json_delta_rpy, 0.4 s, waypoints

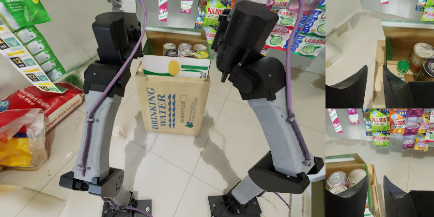R 381 -142 570, 95 -30 5, -29 -95 -9, 23. L 431 144 532, 99 -11 -3, -11 -99 -5, 23. Camera -81 65 797, 63 -1 -78, -5 -100 -2

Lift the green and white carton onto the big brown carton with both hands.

{"right": {"position": {"x": -29.5, "y": 33.1, "z": -25.7}, "rotation": {"roll": -3.3, "pitch": 4.8, "yaw": 5.5}, "grip": 0.33}, "left": {"position": {"x": -41.5, "y": -0.8, "z": -8.4}, "rotation": {"roll": -1.4, "pitch": 1.1, "yaw": -1.5}, "grip": 0.33}}
